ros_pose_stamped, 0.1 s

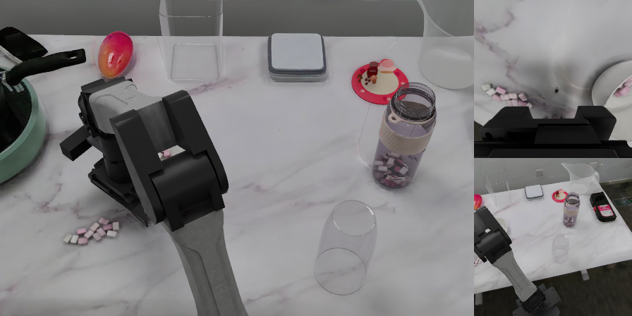R 336 51 12, -2 0 -100, 53 -85 -1, 28. Camera -285 103 941, 59 -19 -79, -31 -95 0
pose: {position: {x: 0.3358, y: 0.0511, z: 0.0121}, orientation: {x: -0.961, y: -0.278, z: 0.008, w: 0.002}}
gripper: {position: 0.0283}

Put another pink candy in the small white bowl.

pose: {position: {x: 0.3358, y: 0.0510, z: 0.0121}, orientation: {x: -0.962, y: -0.273, z: 0.008, w: 0.002}}
gripper: {position: 0.0000}
